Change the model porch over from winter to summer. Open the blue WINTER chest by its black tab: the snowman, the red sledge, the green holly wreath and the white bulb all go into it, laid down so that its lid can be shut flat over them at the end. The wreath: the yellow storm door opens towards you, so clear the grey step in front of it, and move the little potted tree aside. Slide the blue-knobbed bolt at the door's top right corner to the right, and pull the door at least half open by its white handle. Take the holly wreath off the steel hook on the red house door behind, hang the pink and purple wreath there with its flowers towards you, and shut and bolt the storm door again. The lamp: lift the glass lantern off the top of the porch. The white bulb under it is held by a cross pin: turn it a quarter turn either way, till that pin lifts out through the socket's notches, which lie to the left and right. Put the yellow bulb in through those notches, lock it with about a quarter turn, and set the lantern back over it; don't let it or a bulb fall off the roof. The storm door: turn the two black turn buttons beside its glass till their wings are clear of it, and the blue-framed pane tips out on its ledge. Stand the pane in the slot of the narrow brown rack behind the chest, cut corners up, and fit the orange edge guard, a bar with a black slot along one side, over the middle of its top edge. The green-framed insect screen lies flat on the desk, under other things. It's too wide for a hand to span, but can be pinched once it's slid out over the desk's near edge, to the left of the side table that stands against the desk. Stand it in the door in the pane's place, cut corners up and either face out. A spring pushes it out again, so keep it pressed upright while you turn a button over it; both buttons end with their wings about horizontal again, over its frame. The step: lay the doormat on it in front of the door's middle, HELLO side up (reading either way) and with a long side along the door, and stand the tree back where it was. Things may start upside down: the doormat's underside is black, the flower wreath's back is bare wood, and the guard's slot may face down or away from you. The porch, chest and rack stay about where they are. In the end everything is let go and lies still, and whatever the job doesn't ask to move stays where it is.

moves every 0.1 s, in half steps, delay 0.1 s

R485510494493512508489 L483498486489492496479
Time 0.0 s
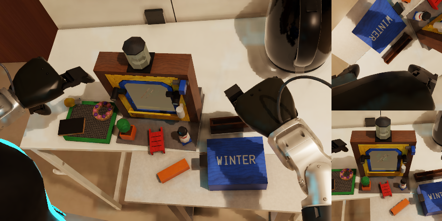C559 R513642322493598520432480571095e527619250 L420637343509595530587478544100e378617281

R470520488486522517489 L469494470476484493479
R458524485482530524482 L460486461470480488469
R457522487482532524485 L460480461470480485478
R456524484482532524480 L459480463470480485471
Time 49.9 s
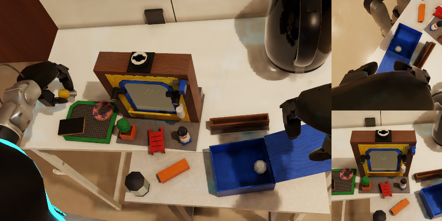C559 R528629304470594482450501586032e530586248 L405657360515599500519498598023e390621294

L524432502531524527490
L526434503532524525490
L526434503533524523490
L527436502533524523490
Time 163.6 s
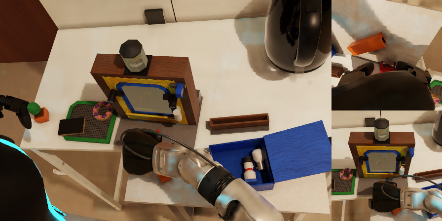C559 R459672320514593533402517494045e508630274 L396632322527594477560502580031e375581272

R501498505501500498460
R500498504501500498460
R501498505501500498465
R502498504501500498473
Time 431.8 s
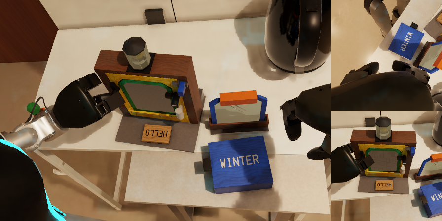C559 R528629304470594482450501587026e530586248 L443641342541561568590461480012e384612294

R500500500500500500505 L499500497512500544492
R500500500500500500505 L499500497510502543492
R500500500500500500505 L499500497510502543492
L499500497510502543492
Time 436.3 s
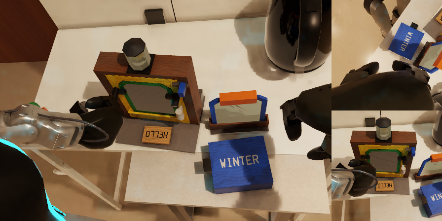C559 R528629304470594482450501587026e530586248 L426645336457540581563578495029e386599299

L462508510505490471508
L449512512504488465508
L429516515503480463509
L434512518505480459509
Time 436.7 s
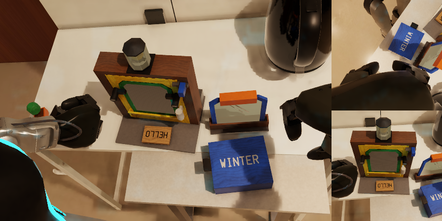C559 R528629304470594482450501587026e530586248 L416648338458548577576565502032e379598291

L437514517505480459510
L435514516505478459509
L434516515502476460510
L432516514501474462509
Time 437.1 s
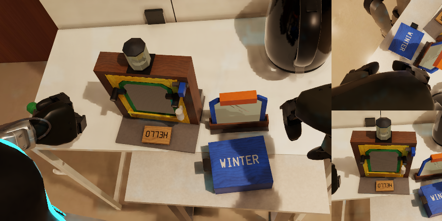C559 R528629304470594482450501587026e530586248 L405651340461557573589544513037e376598285

L430518513501474462508
L432518514500474463507
L453512510501480475506
L460512509500482477506
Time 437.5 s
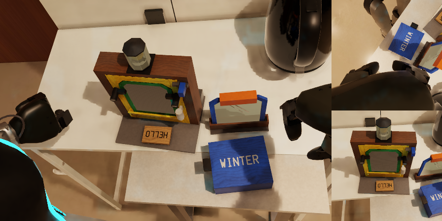C559 R528629304470594482450501587026e530586248 L395654342464564568593525526039e375599284

L463512509501484478506
L460516509499482478506
L468510507499486486505
L474510506500490488505
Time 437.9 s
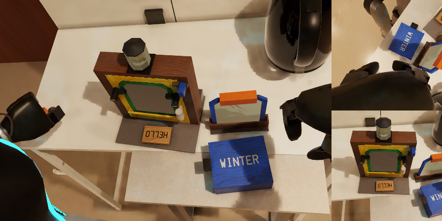C559 R528629304470594482450501587027e530586248 L391656345468568566594513533040e375602284

L477512503499490490505
L476512502499490490505
L477512503499490490505
L477512503499492490505
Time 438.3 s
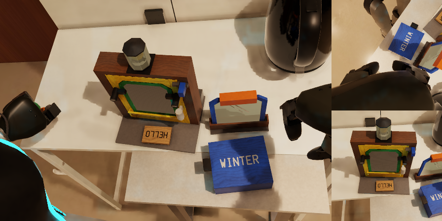C559 R528629304470594482450501587027e530586248 L388657346469570565593506537040e376604284

L477512503499492490505
L479508500497492494505
L485506498498494496505
L490504497497496498505
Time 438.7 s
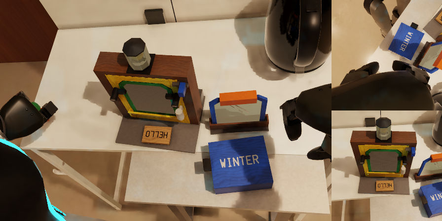C559 R528629304470594482450501587027e530586248 L387658347471571564592502540040e376606285

L490504497498498499505
L492504493497498501505
L493502496499498502505
L493502496499498502505
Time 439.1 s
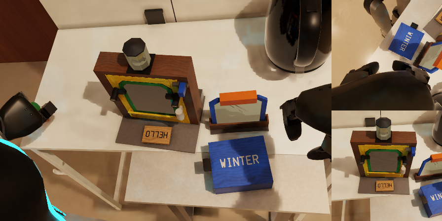C559 R528629304470594482450501587027e530586248 L386658347470572563591502540040e376606285

L493502496499498502505
L497502498498500499505
L498502499500500500505
L498500499500500500505
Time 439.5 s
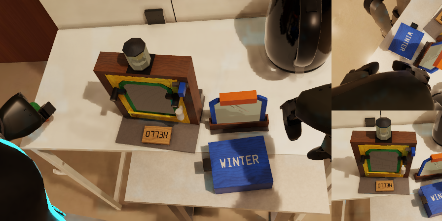C559 R528629304470594482450501587027e530586248 L386659346470572563591502541040e376606285

L500500500500500500505
L501500498500500500505
L499510506500500500505
L497516512500500500505
L494518515500500500505
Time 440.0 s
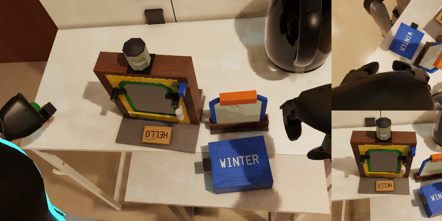C559 R528629304470594482450501587027e530586248 L386660347470572563591502541040e377607285

L494512510499500502505
L496512511499502502505
L497512512500502500505
L497512512502502501505
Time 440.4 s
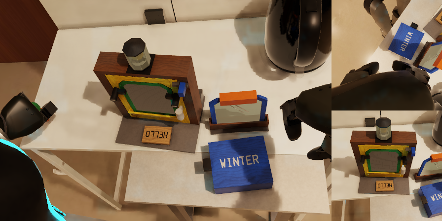C559 R528629304470594482450501587027e530586248 L385662349470572562591501542040e378610287

L496512511501502503505
L498508508501502503505
L500504504499502502505
L501500503500502500505
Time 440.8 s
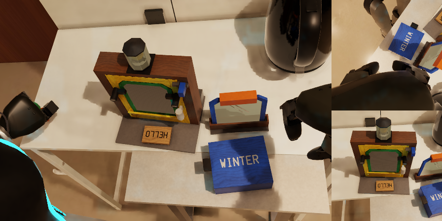C559 R528629304470594482450501587027e530586248 L383664350470572563591502542040e380612288

L503500502500502500460
L505500503500502500460
L506500501500502500472
L503500502500502500481
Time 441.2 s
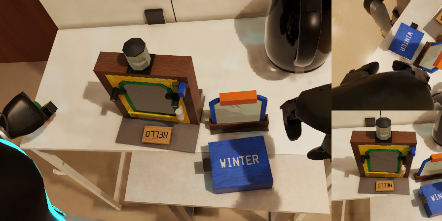C559 R528629304470594482450501587027e530586248 L384664351470572563591502541023e380612288

L502500501500502500481
L502500501500500500481
hold
hold
